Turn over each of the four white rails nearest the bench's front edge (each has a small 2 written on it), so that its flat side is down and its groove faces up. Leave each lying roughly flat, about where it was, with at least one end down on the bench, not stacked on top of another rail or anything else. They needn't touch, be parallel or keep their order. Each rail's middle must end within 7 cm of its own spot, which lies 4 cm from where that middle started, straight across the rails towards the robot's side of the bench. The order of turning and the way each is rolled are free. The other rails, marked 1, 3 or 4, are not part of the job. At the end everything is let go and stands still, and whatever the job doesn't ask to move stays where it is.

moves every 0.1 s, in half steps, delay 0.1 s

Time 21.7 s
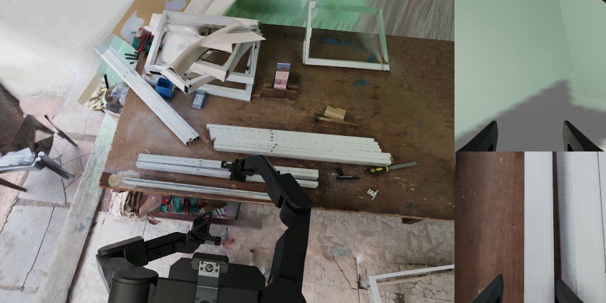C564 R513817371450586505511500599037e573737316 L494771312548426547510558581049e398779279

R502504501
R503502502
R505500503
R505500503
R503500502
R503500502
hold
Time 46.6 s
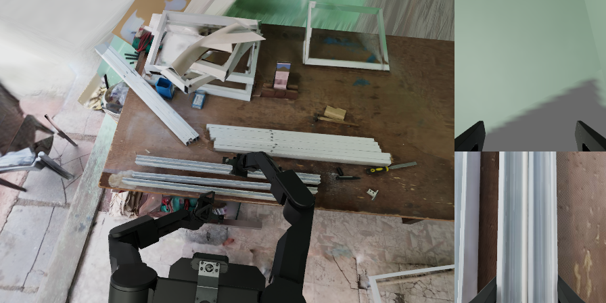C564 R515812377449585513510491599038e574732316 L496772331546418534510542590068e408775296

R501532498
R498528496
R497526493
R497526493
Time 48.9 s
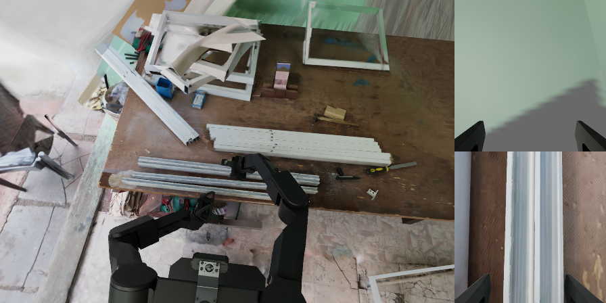C564 R514817377451586513509490599056e571734317 L496772330546418534510543590068e408775296

R517446499
R528424503
R537410501
R534410490
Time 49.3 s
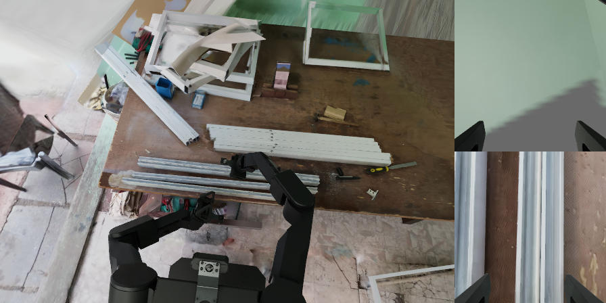C564 R514809375451587512509491599056e576731316 L496772330546418534510543590068e408775296

R544420466
R558426451
R569438442
R566448442e592490439
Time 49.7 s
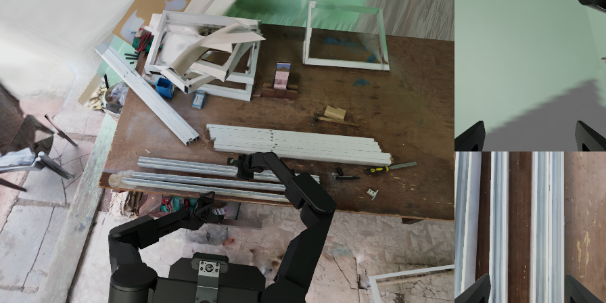C564 R522796368451586512509491599056e591726310 L496772330546418534510543590068e408775296

R551460447e573498446
R540468454
R533486462
R527490475
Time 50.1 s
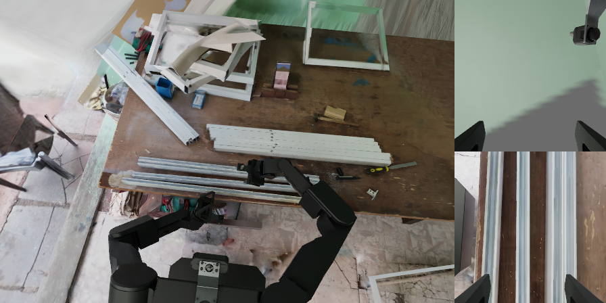C564 R531789359451586513508490599056e604724301 L496772330546418534510543590068e408775296

R519492488
R516496493
R514496497
R514496497
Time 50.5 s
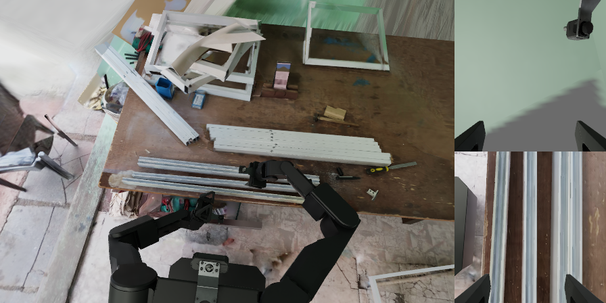C564 R532788357451586513507490599056e606724299 L496772330546418534510543590068e408775296

R515496498
R515496498
R514498499
R506498499
hold
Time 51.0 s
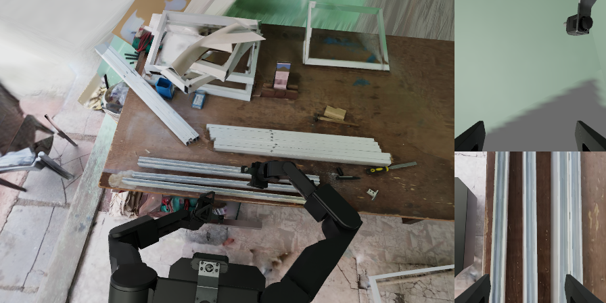C564 R534788357450586513509490599056e607724298 L496772330546418534510543590068e408775296

hold
hold
hold
hold
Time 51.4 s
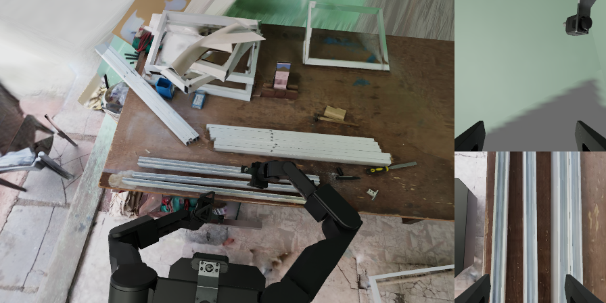C564 R534788357450586513509490599056e607724298 L496772330546418534510543590068e408775296

hold
hold
hold
hold
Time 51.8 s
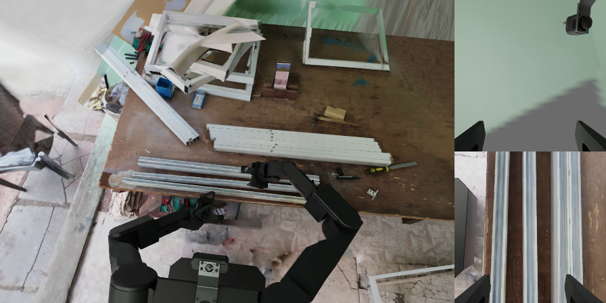C564 R534788357450586513509490599056e607724298 L496772330546418534510543590068e408775296

hold
hold
hold
hold
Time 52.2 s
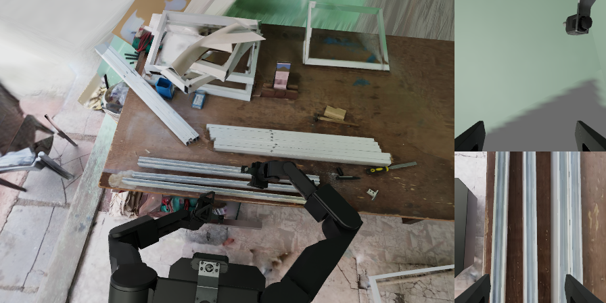C564 R534788357450586513509490599056e607724298 L496772330546418534510543590068e408775296

done
